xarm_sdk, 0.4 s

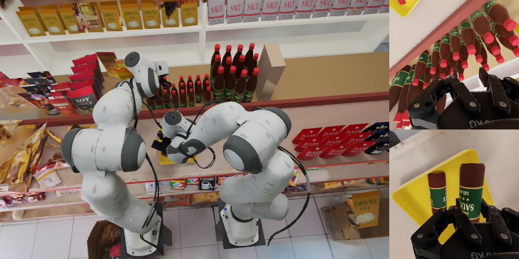R 363 83 108, 13 14 -98, 44 88 18, 40. L 627 84 271, 35 -26 -90, 62 78 1, 45. Camera -161 -16 1234, 47 -3 -88, -8 -100 -1
right.set_servo_cartesian([362.7, 83.4, 107.7, 169.4, 3.3, 153.0])
right.set_gripper_position(389)
left.set_servo_cartesian([626.8, 83.7, 270.8, 179.4, 25.8, 141.4])
left.set_gripper_position(441)

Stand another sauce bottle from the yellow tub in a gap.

right.set_servo_cartesian([378.0, 76.8, 141.0, 159.2, 10.9, 162.1])
right.set_gripper_position(1)
left.set_servo_cartesian([599.0, 73.0, 328.5, 179.5, 25.4, 137.2])
left.set_gripper_position(435)
